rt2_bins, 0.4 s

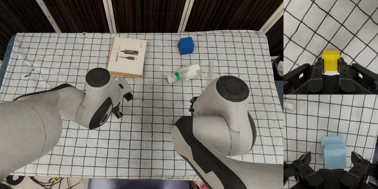R 441 -215 134, 0 0 -100, -100 -8 0, 85. L 518 104 31, 0 0 -100, -82 -58 0, 24. Camera 280 -27 831, 36 1 -93, 1 -100 -1

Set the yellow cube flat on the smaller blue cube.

0 148 54 108 128 129 42 0 127 124 154 128 129 137 254
